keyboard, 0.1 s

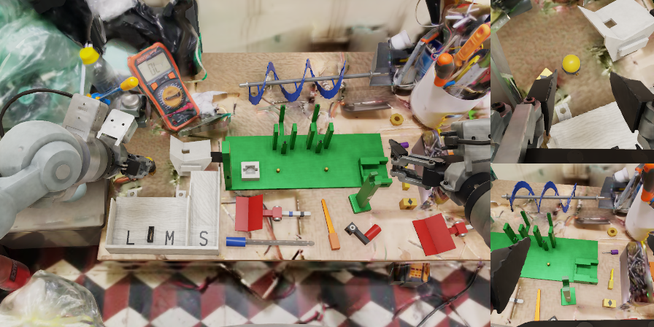R 260 558 318, -11 57 81, 99 0 14, 92. L -209 738 371, 17 89 43, 92 1 -38, 45. Camera 844, -1 90 44, 100 1 0

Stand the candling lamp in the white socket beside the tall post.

L> f4 w1
